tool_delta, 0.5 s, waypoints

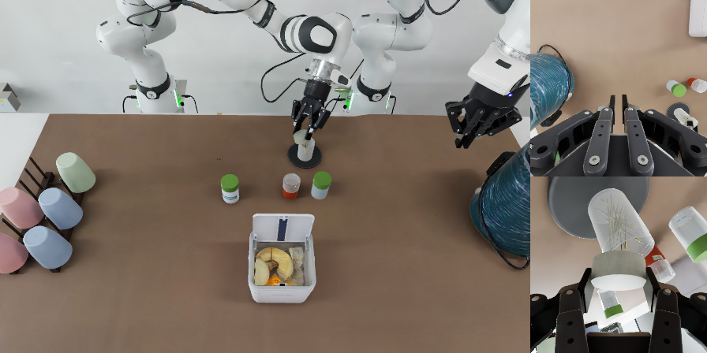R 132 797 748, -29 74 -61, 60 -36 -71, 49. L 406 516 474, 1 100 -3, -99 1 13, 12. Camera 889, 2 81 59, 100 -2 0

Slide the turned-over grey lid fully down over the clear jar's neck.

R506513502500499500459 L500501500500500499501
